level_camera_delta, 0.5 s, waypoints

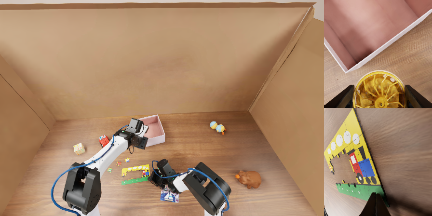R -81 895 301, -69 68 23, 64 73 -24, 1. L -128 767 466, 16 88 44, 94 0 -34, 51. Camera 909, -1 72 70, 100 1 0

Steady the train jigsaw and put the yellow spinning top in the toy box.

R502504499499500498502 L530537651502495499495
